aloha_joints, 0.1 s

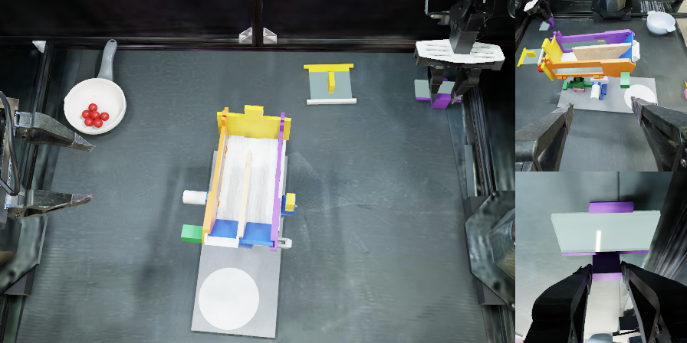R joints -76 21 19 8 69 14, 296 -362 27, -35 2 -94, -5 -100 0, 28. L joints 4 -55 48 3 36 -3, 30 204 304, 8 -87 -49, -100 -9 0, 59. Camera -173 -23 868, 35 2 -94, 2 -100 -1
[0.066, -0.968, 0.842, 0.047, 0.634, -0.045, 1.00, -1.329, 0.361, 0.332, 0.131, 1.211, 0.240, 0.47]

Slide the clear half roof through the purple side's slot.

[0.066, -0.968, 0.842, 0.047, 0.634, -0.045, 1.00, -1.335, 0.345, 0.309, 0.127, 1.221, 0.253, 0.00]
